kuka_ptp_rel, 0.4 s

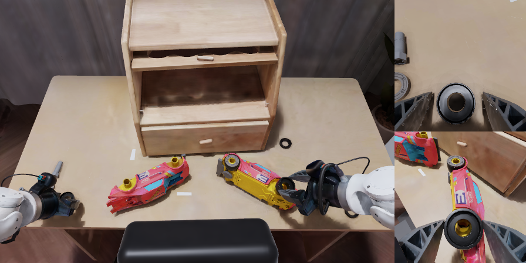R joints -77 16 39 -125 66 4 16, 331 -247 140, 44 54 -71, 77 -64 0, 47. L joints 41 -1 3 -107 -76 17 1, 357 362 22, 49 -19 -85, -36 -93 0, 60. Camera -4 2 853, 58 -2 -81, -2 -100 1

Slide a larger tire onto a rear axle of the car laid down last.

R: PTP_REL {A1 -0.07, A2 -1.98, A3 1.11, A4 0.42, A5 -0.41, A6 1.90, A7 -0.37}
R: GRIP(1.0)
L: GRIP(60.7)
